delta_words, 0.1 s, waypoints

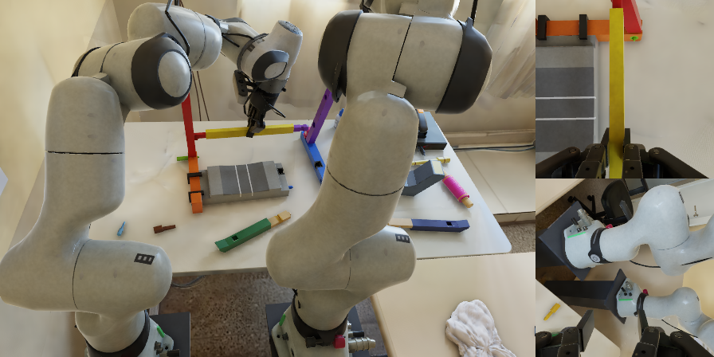R 239 553 640, -44 48 -76, -34 -87 -35, 49. L -2 786 906, -26 97 -2, -18 -3 98, 15. Camera 922, 5 74 67, 100 -7 0

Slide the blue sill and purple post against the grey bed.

R right 1 away 1 tipaway 0 close 1 L right 0 ccw 1 close 15
